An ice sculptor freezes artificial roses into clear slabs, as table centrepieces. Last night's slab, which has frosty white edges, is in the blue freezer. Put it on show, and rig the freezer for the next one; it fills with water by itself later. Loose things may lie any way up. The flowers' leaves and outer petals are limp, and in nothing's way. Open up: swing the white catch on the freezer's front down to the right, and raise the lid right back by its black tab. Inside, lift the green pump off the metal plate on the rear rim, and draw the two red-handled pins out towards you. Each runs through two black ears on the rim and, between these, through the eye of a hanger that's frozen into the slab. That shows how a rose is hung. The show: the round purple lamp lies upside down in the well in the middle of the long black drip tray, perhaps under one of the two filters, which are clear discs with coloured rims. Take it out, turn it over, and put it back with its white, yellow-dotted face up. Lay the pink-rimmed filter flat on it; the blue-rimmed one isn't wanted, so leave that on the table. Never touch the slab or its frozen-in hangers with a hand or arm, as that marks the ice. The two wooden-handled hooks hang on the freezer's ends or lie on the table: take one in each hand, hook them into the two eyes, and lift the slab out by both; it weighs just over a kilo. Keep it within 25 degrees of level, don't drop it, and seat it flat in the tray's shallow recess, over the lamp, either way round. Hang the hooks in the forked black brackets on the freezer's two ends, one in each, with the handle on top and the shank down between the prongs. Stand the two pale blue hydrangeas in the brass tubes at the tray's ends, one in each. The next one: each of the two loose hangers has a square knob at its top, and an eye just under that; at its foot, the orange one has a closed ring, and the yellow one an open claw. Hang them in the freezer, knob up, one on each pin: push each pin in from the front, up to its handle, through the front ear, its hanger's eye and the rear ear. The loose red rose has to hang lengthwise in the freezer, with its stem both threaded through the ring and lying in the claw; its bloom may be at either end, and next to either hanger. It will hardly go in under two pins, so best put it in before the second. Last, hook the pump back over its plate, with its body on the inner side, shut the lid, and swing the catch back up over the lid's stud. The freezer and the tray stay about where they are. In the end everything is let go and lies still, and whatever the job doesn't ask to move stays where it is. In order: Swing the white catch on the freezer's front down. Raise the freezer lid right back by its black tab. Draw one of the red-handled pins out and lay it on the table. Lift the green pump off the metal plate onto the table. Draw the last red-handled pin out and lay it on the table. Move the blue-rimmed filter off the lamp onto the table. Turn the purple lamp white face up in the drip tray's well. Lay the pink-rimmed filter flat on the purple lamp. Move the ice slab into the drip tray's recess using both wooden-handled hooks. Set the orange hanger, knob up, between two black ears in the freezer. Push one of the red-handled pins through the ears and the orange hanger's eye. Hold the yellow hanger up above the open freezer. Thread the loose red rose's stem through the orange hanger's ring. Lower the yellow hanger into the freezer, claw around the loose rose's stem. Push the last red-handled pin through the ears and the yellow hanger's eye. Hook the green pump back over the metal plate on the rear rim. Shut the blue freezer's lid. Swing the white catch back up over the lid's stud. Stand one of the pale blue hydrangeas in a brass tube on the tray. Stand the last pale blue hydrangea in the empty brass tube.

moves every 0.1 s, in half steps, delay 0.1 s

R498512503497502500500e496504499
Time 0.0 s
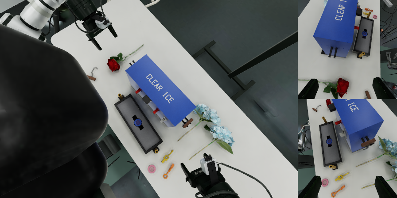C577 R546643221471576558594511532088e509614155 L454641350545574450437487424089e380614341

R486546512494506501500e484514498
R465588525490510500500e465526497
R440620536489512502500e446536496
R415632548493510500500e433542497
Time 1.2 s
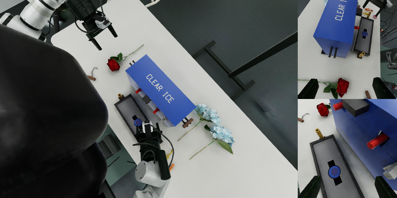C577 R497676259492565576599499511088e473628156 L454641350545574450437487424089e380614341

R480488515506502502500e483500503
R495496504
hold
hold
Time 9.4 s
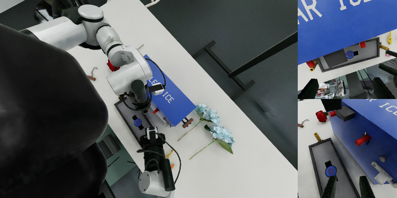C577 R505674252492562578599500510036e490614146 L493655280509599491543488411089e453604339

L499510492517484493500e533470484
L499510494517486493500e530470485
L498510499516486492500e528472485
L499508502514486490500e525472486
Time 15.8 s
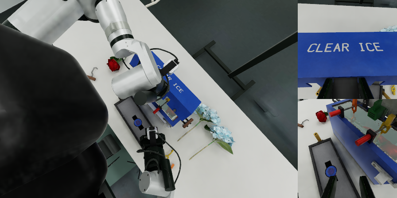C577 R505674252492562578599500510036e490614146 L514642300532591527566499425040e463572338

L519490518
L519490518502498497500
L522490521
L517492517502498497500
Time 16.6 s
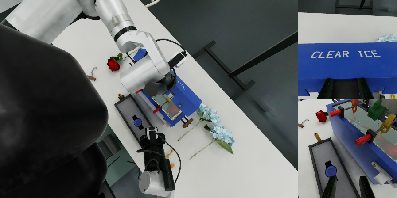C577 R505674252492562578599500510036e490614146 L521638306534589529566499425040e462571338

L521494519501500498500
L516496516
L517498517502498497500
L522496521
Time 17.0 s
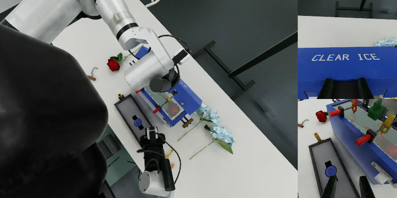C577 R505674252492562578599500510036e490614146 L524637309535589530566499425040e462570339

L517498517
L516500516501500498500
L519500518
L517502514
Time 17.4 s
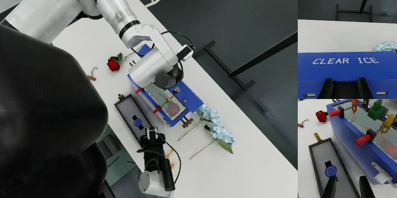C577 R505674252492562578599500510036e490614146 L528637312536588531566499425040e462570339

L516502516501500498500
L519504518502500497500
L515504513
L514506515
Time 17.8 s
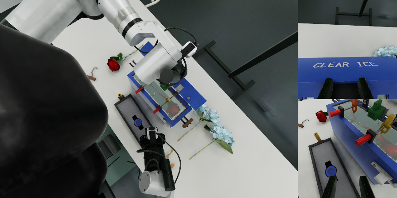C577 R505674252492562578599500510036e490614146 L531637315538587532566499425040e462570338

L519506518503500500500
L514506515
L515508513
L517510517501500498500
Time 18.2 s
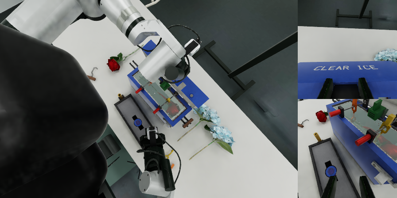C577 R505674252492562578599500510036e490614146 L535637318538586533566500425040e463571338

L515508513
L514510512
L516512516501500498500
L514510512
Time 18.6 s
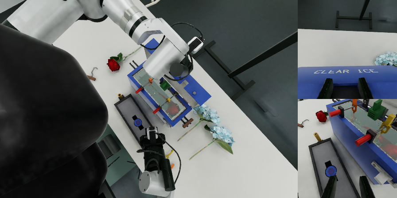C577 R505674252492562578599500510036e490614146 L538638321540585534566499425040e463572337

L514512512
L516514516501500498500
L512512511
L512514511
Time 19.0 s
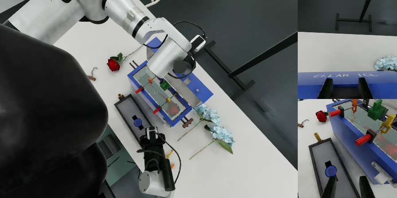C577 R505674252492562578599500510036e490614146 L542639324541584535566499425040e464573337

L517516514502500501500
L510514510
L509512509
L512514511501500498500
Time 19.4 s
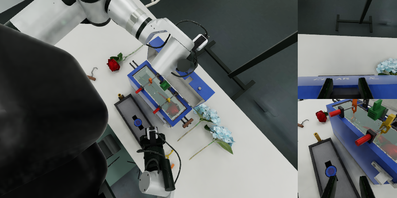C577 R505674252492562578599500510036e490614146 L544641326541584536566500425040e465575336

L514516512
L512516511
L505512506500500500517
L500508500500500500517
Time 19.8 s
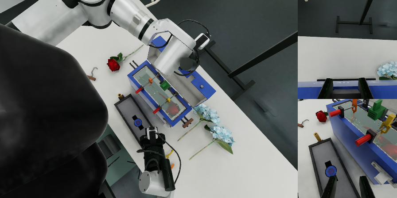C577 R505674252492562578599500510036e490614146 L547643329542583537566499425045e465576335

L498504499500500500512
hold
hold
hold
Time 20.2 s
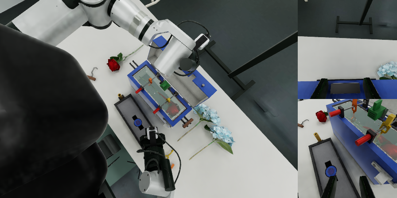C577 R505674252492562578599500510036e490614146 L547643329542583537566499425056e465576335

hold
L492494494
L486486488
L490486490
L490484490
L485482490
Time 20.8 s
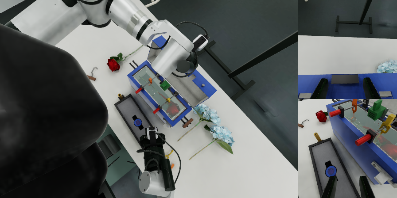C577 R505674252492562578599500510036e490614146 L544642326542583537566500425056e465575336

L490484490
L490484490500500500484
L486482488500500500484
L490484490498500499490
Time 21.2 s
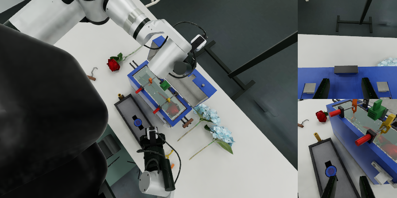C577 R505674252492562578599500510036e490614146 L542639325542583537566500425046e464573337

L490484490
L485482490
L491484489
L488484489
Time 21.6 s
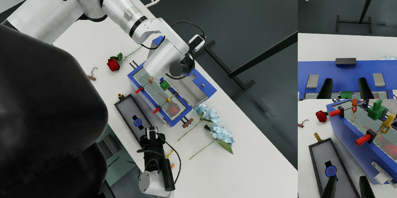C577 R505674252492562578599500510036e490614146 L539636322543583536566499425041e463571338

L485482487
L490484490
L497492498
hold
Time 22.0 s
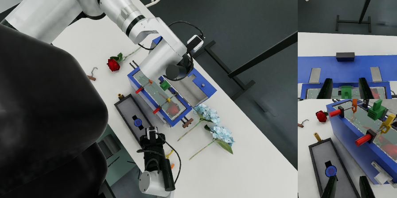C577 R505674252492562578599500510036e490614146 L537634320543583536566499425041e463570338

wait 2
L496506495e502502497
L483526483503500502500e506508495
L465552466506500502500e510518490
L448572449e514528488
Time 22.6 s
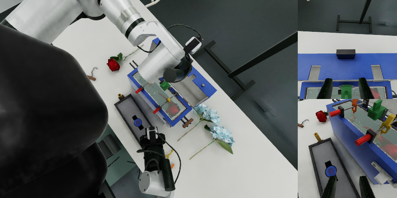C577 R505674252492562578599500510036e490614146 L534638317542582538567500426041e463572337

L436578442e513532485
L431576441503502500500e513532485
L433566445501504498500e512530484
L441552456e508524489
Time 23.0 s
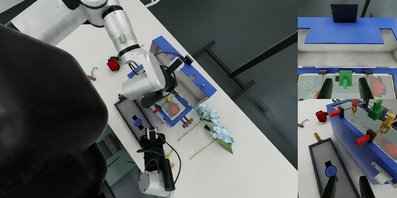C577 R505674252492562578599500510036e490614146 L523651307543581539567500426041e466576335

L462532473e506514492
L484514488e502506497
L497504498
hold
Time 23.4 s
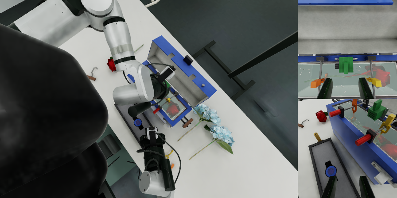C577 R505674252492562578599500510036e491614146 L517656302544582538566500425041e467579333

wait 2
R499500502e497502500
R498500506498502506500e504504505
R498500513497506515500e515508510
R501500520496506519500e524512517
R501502523494506523500e534514521
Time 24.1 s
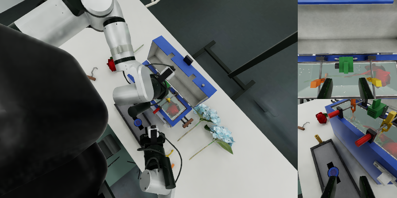C577 R505674253490563577599507507036e492615147 L517656302544582538566500425041e467579333

R502502526492508529500e542514527
R502500528490508532500e547514534
R505498531484508533500e551514539
R509496533481510533500e556512542
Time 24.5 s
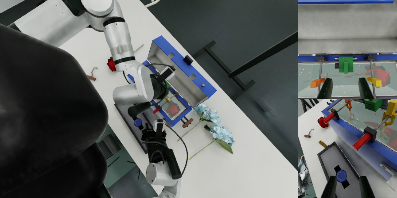C577 R504675258478566571594533498036e502617154 L516656302544582538566500425041e467579333

R510492534481512533500e558506546
R511490530477514533500e558502546
R515488528474516530500e557498548
R518484527473516528500e556494549
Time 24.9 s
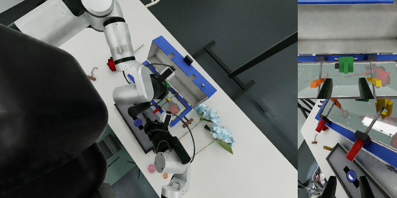C577 R505674263469571564583552482036e511618161 L517656302544582538566500425041e467579333

R519482525473516525500e554488548
R520482524473516520500e550484547
R521480519475518519500e545482544
R520480517475518514500e540480541
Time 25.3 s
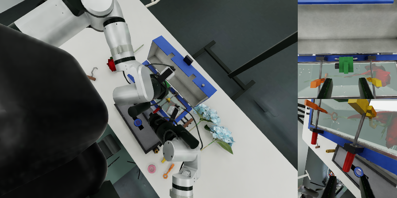C577 R509670267463577552566561457036e522616172 L517656302544582538566500425041e467579333

R521480515477516511500e535480537
R519480511481514509500e530482534
R516482509483512507500e523484526
R513488506487508505500e517488522
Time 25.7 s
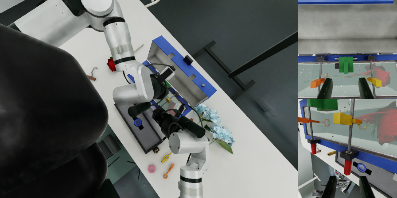C577 R512667269462581545557559442036e527613177 L517656302544582538566500425041e467579333

R508492506494504501500e511492513
R502496504e504496505
hold
hold
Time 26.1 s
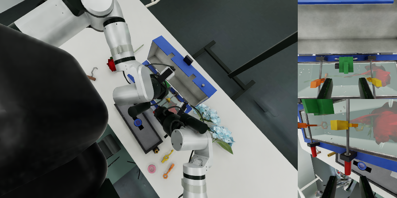C577 R513666269462582542554557438036e529612180 L517656302544582538566500425041e467580333

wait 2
R497506505 L503510502498500499494
R494514508 L508520506498500499494
R493512507 L505518506
R493510507 L505516506
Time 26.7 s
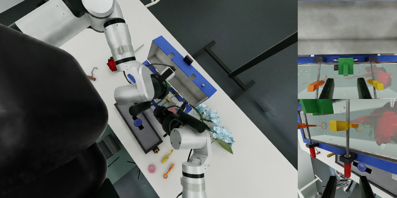C577 R512668270462582542554557438036e529612180 L517659303544581538566499425036e467581333

R493514510 L510522507
R494510508 L505516506
R495510507 L505516506
R494512508 L508520506
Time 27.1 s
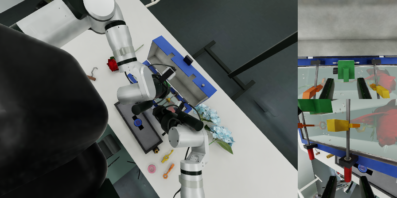C577 R511670271462582542554557438036e529614182 L519662305544581538566499425036e466583333

R491514509 L507526507
R491514509 L507524505
R493514510 L505522503
R491514509 L505522503
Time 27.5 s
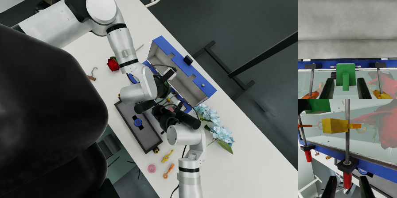C577 R510672273462582542554557438036e528616183 L520667306544581538566499425036e466585332

R494508505502500501472 L502514501499500502465
R498502503502500501472 L500504500499500502465e495512504
R499500502499500502484 L500500500500500500478e495510504
R499500502499500502494 L500500500498498499492
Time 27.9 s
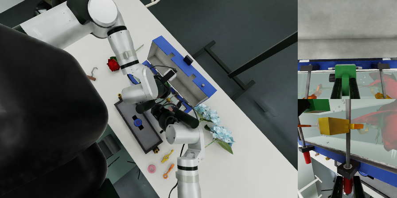C577 R510674274462582543554557438015e527617184 L521669306544582538566500425010e466587332

R499500502500500500494 L500500500500500500491
R499500502500500500494 L500500500500500500491
R490500493
R482500485
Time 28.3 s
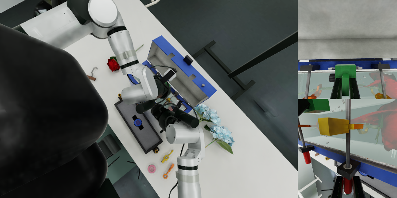C577 R509674273462582542554557438015e527617183 L521669306544582538566499425010e466588332

R482502485
R482502485
R478502482
R480502483
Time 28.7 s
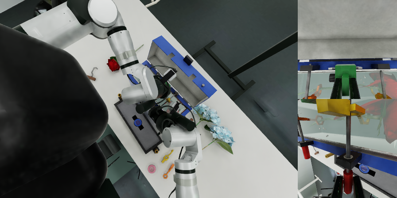C577 R506674270462582543554557438015e526616180 L521669306544582538566499425010e466588332

R480500483
R478500482
R482502485
R482502485
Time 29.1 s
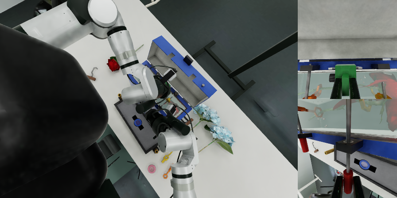C577 R502674267462582542554557438014e525616177 L521669306544582538566499425010e466588332

R479500481 Le495510504
R482500485 Le495510504
R482502485
R479502481
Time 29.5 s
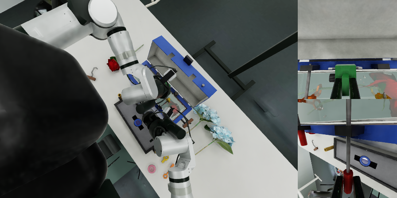C577 R499674264462582543554557438014e524616174 L521669306544582538566499425010e465589333

R481502482
R480500483
R478500482
R482502485
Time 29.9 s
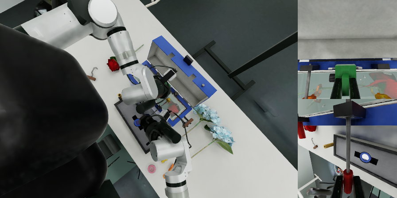C577 R495674262462582543554557438014e523615172 L521669306544582538566499425010e465589333

R483502483 L500488500
R479500481 L500478500
R483502483 L501478498
R482502485 L501480498
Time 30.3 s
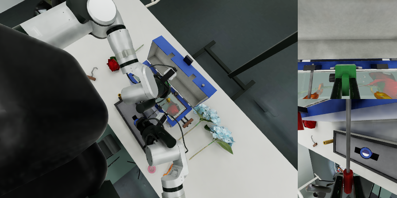C577 R492674258462582543554557438014e521615169 L521667306543582538566500425010e465588333

R480500483 L500478500
R480500483 L501476498
R484502484 L501480498
R486502485 L501480498
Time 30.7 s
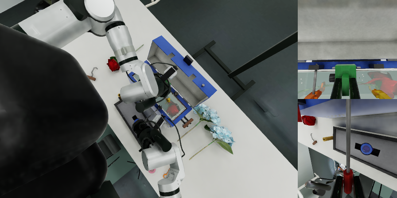C577 R488674255462582543554557438014e520614166 L521663306543582538566499425010e465585334

R485502487 L501482498
R486500488 L502482497
R486498488 L500486497
R488498489 L498486496
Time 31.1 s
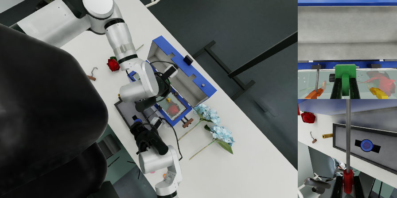C577 R486674253462582542554557438014e519614164 L521660306543582538566499425010e465584335

R489498492 L496488495
R490498493 L498488496
R491496491 L498490496
R493498493 L498490496
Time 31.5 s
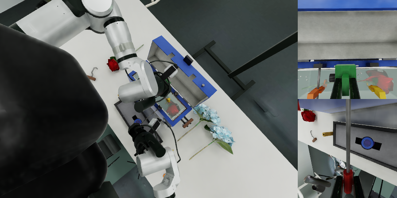C577 R484673252462582542554557438014e518613163 L520658306543582538566500425010e465583335

R496498495 L500492497
R493490493 L495486494
R490480490 L491480489
R491482491 L494482488
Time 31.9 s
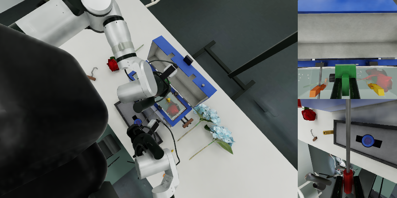C577 R482671250462582543554557438014e518612162 L519656305543582538566500425010e465582335

R496492495 L496492495
L498496499
hold
hold
